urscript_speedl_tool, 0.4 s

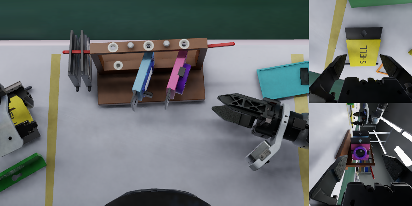R 106 759 167, -95 0 30, 0 -100 -1, 81. L -277 824 160, -1 100 -1, -89 -1 -45, 82. Camera 847, -1 98 22, 100 1 0

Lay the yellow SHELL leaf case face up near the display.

speedl(in_tool([0.000, 0.000, 0.000, 0.00, 0.00, 0.00]), a=5) # right
rq_move(0) # right
speedl(in_tool([-0.001, 0.001, 0.008, 0.00, 0.00, 0.00]), a=5) # left
rq_move(0) # left
